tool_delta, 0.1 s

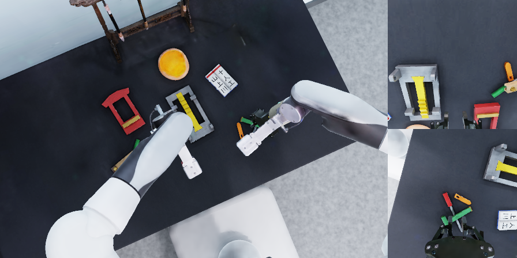R 190 1185 145, -26 96 -12, -65 -9 75, 19. L -87 1207 168, -13 97 21, -86 0 -51, 29. Camera 1274, 0 99 12, 100 0 0

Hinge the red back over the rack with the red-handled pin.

R506497502504494488499 L479529500500499499501
